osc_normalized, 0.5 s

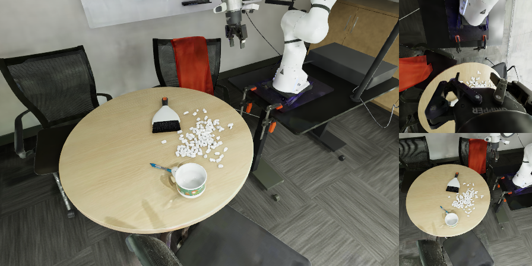R 295 -122 324, -8 28 -96, 9 96 28, 88. Camera 1023 710 776, -38 -61 -69, -86 52 1

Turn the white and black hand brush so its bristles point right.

[0.372, -0.133, -0.166, -0.053, -0.106, 0.347, -1.00]
